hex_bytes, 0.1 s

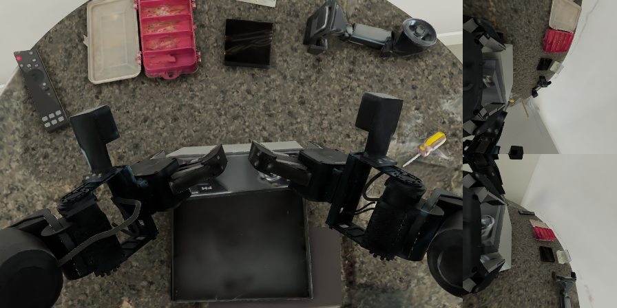R 60 741 257, -62 52 59, 75 63 22, 107. L -45 742 249, 56 52 65, 76 -64 -14, 107. Camera 910, 0 95 31, 100 0 0

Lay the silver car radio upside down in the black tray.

7CB8067F58008008000007D27F47F380680E810000
